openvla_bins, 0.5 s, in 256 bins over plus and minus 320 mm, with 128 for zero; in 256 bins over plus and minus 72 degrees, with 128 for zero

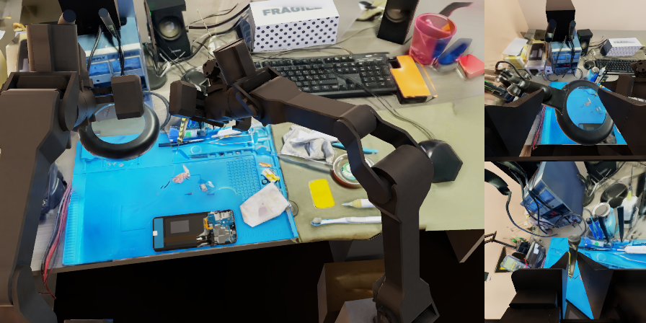R -106 -97 960, -70 5 71, 71 12 70, 10. L -245 -99 767, -10 -20 97, 99 -12 7, 86. Camera 859, 0 -60 -80

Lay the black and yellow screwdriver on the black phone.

127 161 126 77 149 147 0 128 128 128 128 128 128 255
